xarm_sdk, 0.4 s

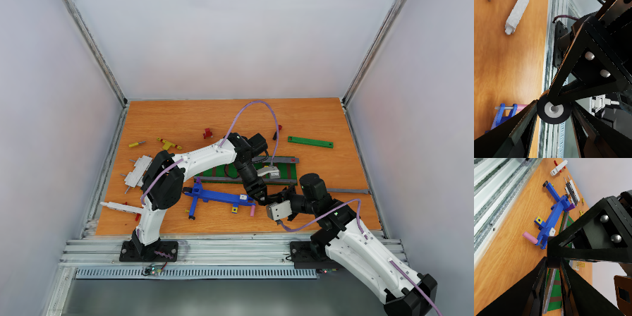R 145 -125 145, 34 74 -58, 68 23 70, 16. L 150 -100 145, -57 -49 -66, -73 -6 68, 45. Camera -173 -9 944, 52 0 -85, 0 -100 0
right.set_servo_cartesian([144.5, -125.4, 144.6, 129.9, -24.8, 135.6])
right.set_gripper_position(144)
left.set_servo_cartesian([149.8, -100.4, 145.0, 134.2, -18.9, -66.6])
left.set_gripper_position(418)

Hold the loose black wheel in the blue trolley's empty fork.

right.set_servo_cartesian([144.5, -125.2, 144.7, 129.9, -24.7, 135.6])
right.set_gripper_position(40)
left.set_servo_cartesian([149.6, -100.4, 145.0, 134.2, -19.0, -66.6])
left.set_gripper_position(339)
